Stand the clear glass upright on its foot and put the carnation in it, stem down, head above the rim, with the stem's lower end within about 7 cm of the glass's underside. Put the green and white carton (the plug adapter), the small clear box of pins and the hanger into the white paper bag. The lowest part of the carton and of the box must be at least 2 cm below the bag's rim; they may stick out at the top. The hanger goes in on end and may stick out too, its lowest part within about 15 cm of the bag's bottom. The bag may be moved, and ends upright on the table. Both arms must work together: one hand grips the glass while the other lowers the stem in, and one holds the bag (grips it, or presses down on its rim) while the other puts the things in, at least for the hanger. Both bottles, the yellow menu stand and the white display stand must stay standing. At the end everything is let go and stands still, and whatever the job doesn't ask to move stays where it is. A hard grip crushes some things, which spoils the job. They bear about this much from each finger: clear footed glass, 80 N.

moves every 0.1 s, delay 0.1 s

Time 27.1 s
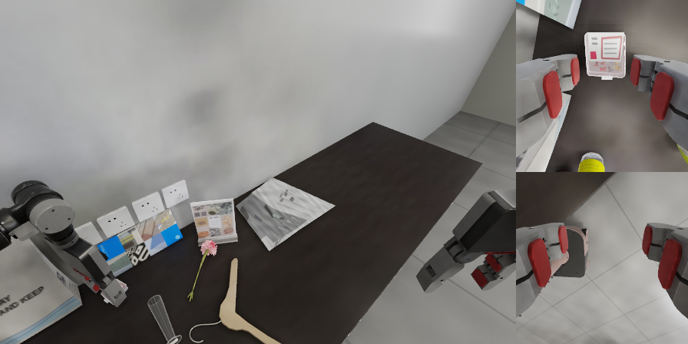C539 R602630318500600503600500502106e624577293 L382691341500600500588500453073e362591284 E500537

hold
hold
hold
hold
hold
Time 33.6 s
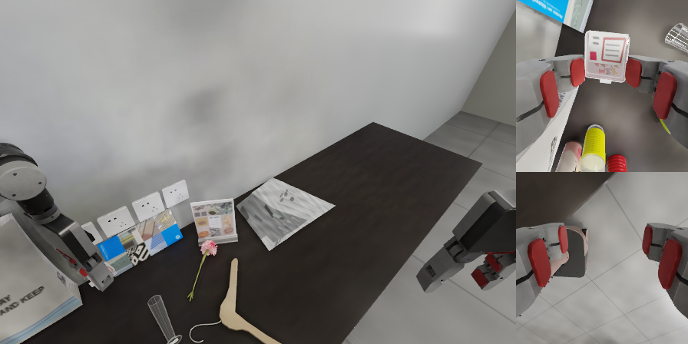C539 R602630318500600503600500502106e624577293 L382667341500600501588500452048e360580288 E500537

hold
hold
L500479501500507500500
L499458502500514501500
L499449505501516501500
L500449505501516501500
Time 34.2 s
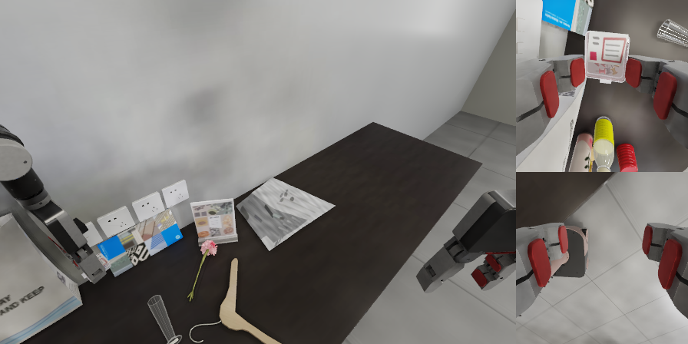C539 R602630318500600503600500502106e624577293 L381653341500600501579501439048e360572290 E500537

L500449504501516501500
L500449504501517500500
L500449504501517500500
L500449504501516501500e519471509
L500449504501516501500e548492519
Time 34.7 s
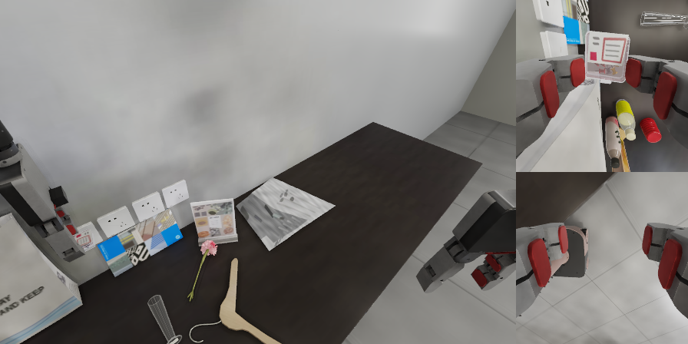C539 R602630318500600503600500502106e624576293 L380627342498600501556502417048e366557294 E500537

L503450503503516501500
L510473501500509498500
R500498499 L502470502501509500500e519481505
L499477501499507500500e516480504
R500503499 L504471502501509500500
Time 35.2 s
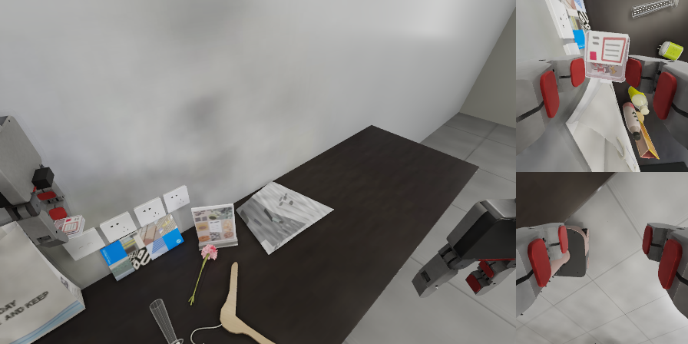C539 R607634316500600503600500501106e630580288 L386615343498600504537504407048e384555298 E500537

R500505499 L500477500499507501500
R500506499 L500470502502509501500
R500508499 L499476501499507500500
R500509500 L499470501501509501500
R501509500 L499476500498507500500
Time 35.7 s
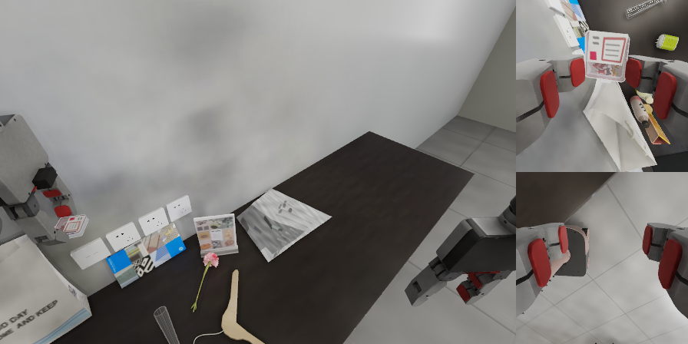C538 R606645318499600503600501500106e631587286 L385613346496600505521506402048e384554302 E500537

R501509499 L500470502501509501500
R501509499 L500476502498507500500
R501509500 L500470502501509500500
R501509500 L499476501498507500500
R501509499 L500489502497502500500
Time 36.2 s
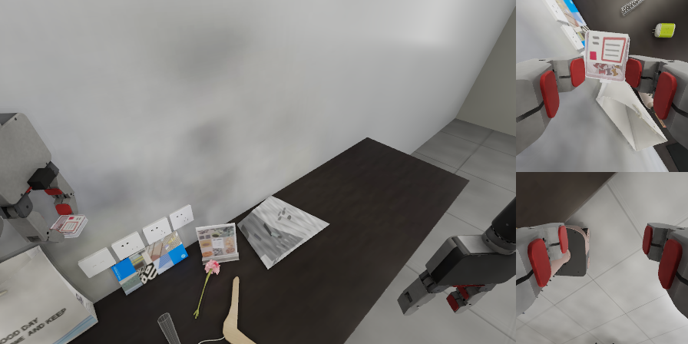C538 R606655317499600503600501501106e632593280 L385611345497600506507507400048e384554299 E500537

R501509500 L500497500
R500510500 Le501502500
R500510501 Le500506500
R501507500e500508500 Le499504500
R500506500e499510503 Le499506500
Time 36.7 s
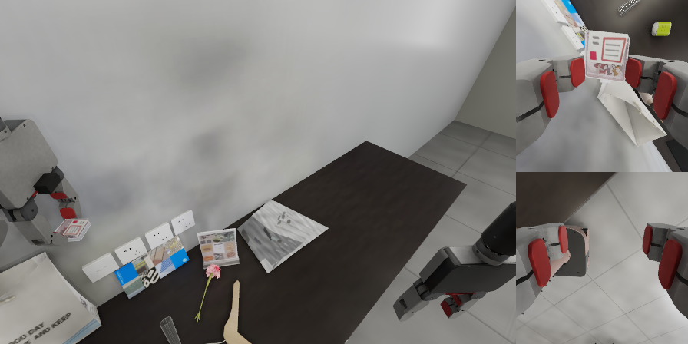C538 R609668318500600503600500501106e636603277 L387621346497600504507504400048e387561300 E500537

R499507502 L500504501e499510500
R500504500 Le499508500
R501499498e499505505 Le499504500
Re499507507 Le499505500
R499503502 L500503500e499509500
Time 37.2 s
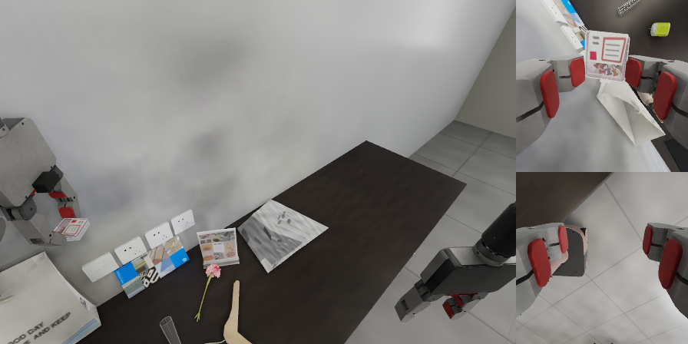C538 R604666318500600503600500501106e631601278 L382619346497600504508504400048e383558301 E500537

Le498507500
R501498499e499504505 L500498500e498503499
Re499507507 L500498500e499504500
R499503501 L500502500e499509500
Le499507500
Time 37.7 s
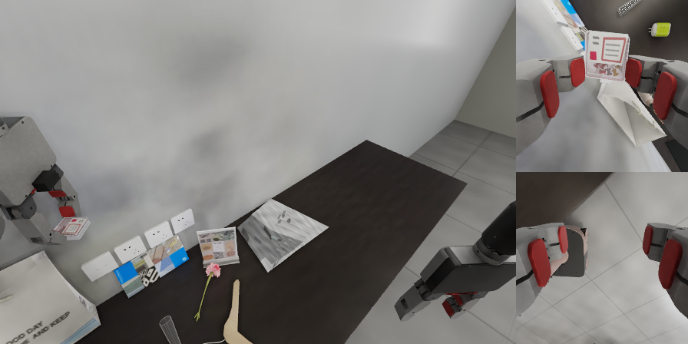C538 R603666319499600503600501501106e631600278 L382619346497600504507504400048e383557301 E500537

R501497499e499504506 L500498500e498503499
Re499507507 Le498505499
R499503501 L499502500e499509500
Le499507500
R501498499e499504506 L501498500e498504499
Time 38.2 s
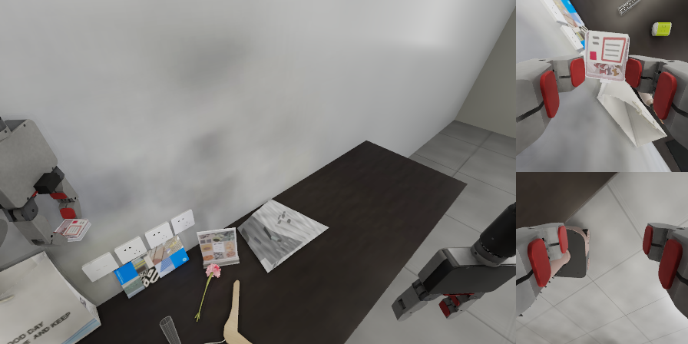C538 R604666318499600503600501501106e631601277 L382619346497600504507504400048e383559301 E500537

Re499507508 Le498505499
R499502501 L499503500e499509500
R500501500 Le499507500
R501498499e499504506 L501498500e498503499
Re499506507 Le498504499
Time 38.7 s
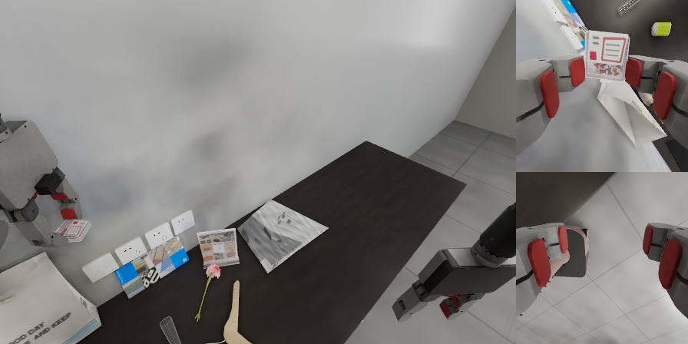C538 R609669318501600503600499501106e636603277 L387621346497600504507504400048e387561300 E500537

R499502501 L499502500e499508500
Le499507500
R500498499e499504506 L501498500e499503500
R500499500e499507507 Le499504499
R499502502 L500502500e499508500
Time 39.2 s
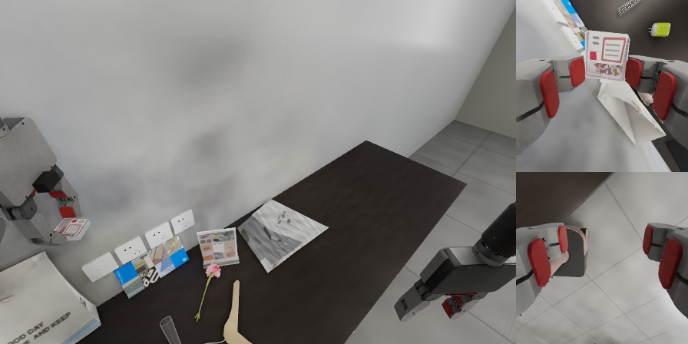C538 R604666318500600503600500501106e631601278 L382619346497600504507504400048e383558301 E500537

R500501500 Le499507500
R501498499e499504505 L500498500e498503499
Re499507507 Le498504499
R499503501 L500502500e499509500
Le499507500
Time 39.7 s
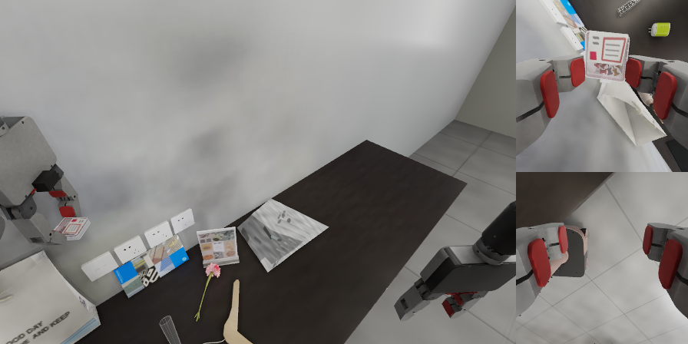C538 R603666319499600503600501501106e631600278 L382619346497600504507504400048e383557301 E500537

R501497499e499504506 Le498503499
Re499507507 Le498505499
R499503501 L499503500e499509500
L499502500500502499500e496503499
R500498499e499501503 L496502499500506497500e488502497
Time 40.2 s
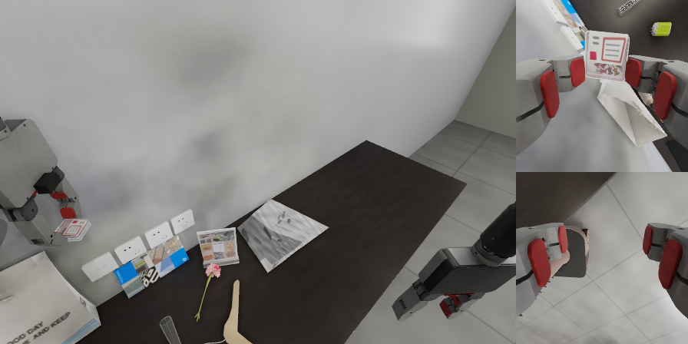C538 R604666318499600503600500501106e631601277 L383619346497600504506504400048e381560300 E500537

Re499503504 L490507498501512495500e479508493
L486511496503518494500e469514489
L482511493504522493500e463515484
L478509490505524494500e460514480
L477506487507525496500e459512476
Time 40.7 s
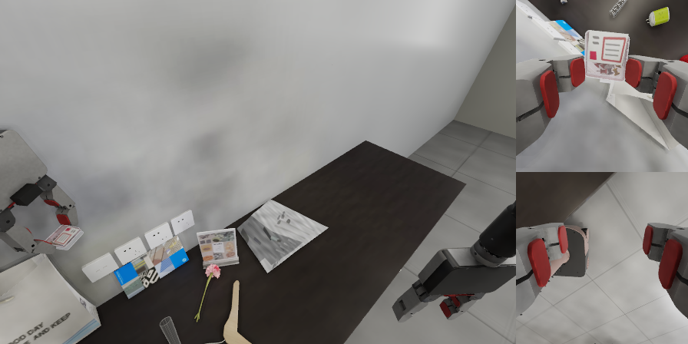C539 R608669318500600503600500501106e635604277 L380626343510599508472511405048e372566293 E500537

L476503485508527498500e460510472
L476501482508526499500e464506471
L479499481507524501500e469503472
L483498482506521502500e475500476
L487498486504516502500e482499481
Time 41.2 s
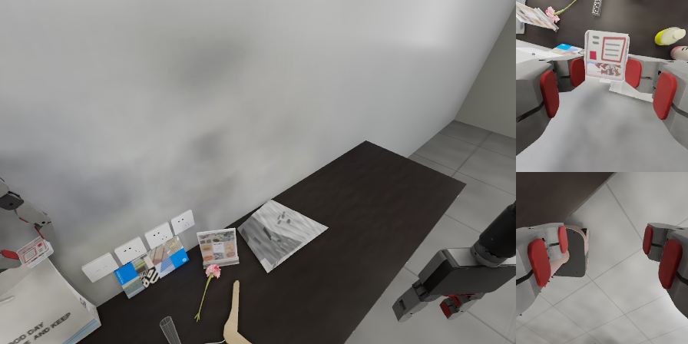C539 R608669318500600503600500501106e635604277 L370626335517597515432522430048e355569281 E500537

L492498491502509502500e489498489
L497499496501503501500e495499496
hold
hold
hold
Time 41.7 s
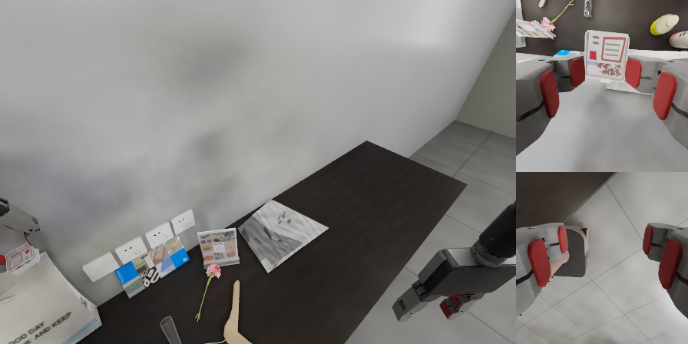C539 R608669318500600503600500501106e635604277 L368626333517597516426523436048e349568275 E500537

hold
L479508492498500504500e493498492
L433522473494500511500e479491474
L398527454490500517500e472484461
L413518454490500515500e479483467
L461506476495500507500e492491485
L491500494
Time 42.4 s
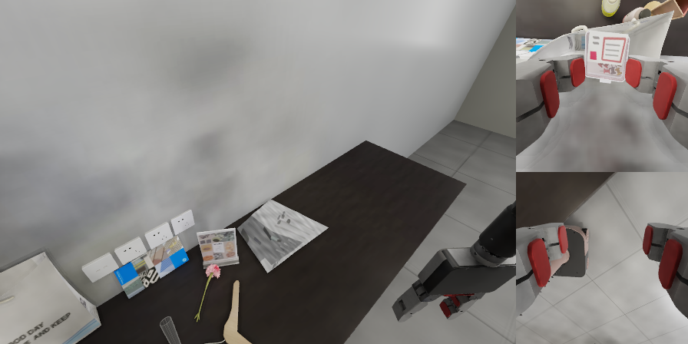C539 R608669318500600503600500502106e635604277 L333634317497600504424500435048e342564264 E500537

L499500500
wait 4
L500503500
L500507499
L499509499
L499510499
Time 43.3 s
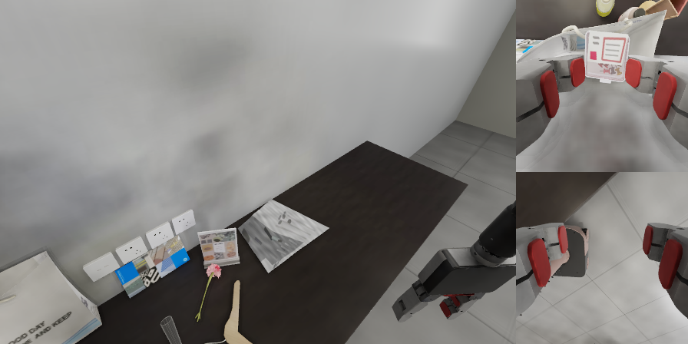C539 R608669318500600503600500501106e635604277 L333637317497600504423500436048e341565263 E500537

L499510499
L499509498500499500500
L499505499
L500505500
L500508500
